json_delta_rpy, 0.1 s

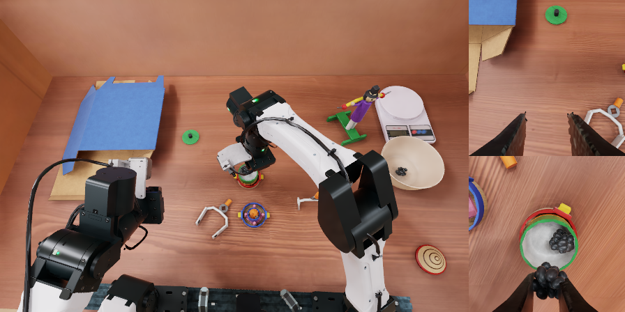R 346 -5 99, -4 8 -100, 89 45 0, 19. L 226 223 208, 64 0 -77, 0 -100 0, 33. Camera 49 6 752, 44 5 -90, 3 -100 -4

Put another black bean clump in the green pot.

{"right": {"position": {"x": -0.1, "y": 0.1, "z": -4.1}, "grip": 0.08}}
